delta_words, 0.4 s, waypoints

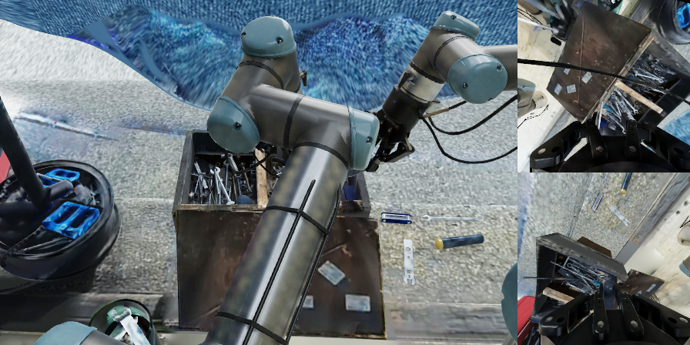R 224 720 711, -40 89 -21, 46 0 -89, 26. L 66 667 649, 18 97 13, -58 0 82, 52. Camera 1097, 0 73 69, 100 0 0

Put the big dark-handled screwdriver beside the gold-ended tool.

R right 167 up 1 near 8 cw 7 close 26 L left 137 up 15 near 80 tipaway 4 ccw 23 tipright 4 close 1
